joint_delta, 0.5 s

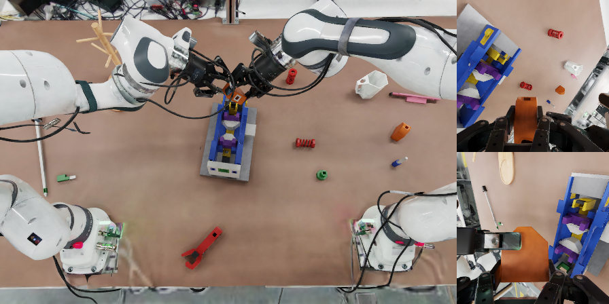R joints 15 5 28 -120 56 130 1, 364 -2 311, -26 68 -69, 2 -71 -70, 61. L joints -38 0 -7 -127 -66 146 -24, 396 23 309, 0 -72 -70, 50 -60 62, 32. Camera -86 22 1039, 34 0 -94, -1 -100 0

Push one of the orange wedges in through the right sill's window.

R500497500498501500500460 L500500499501500500500516
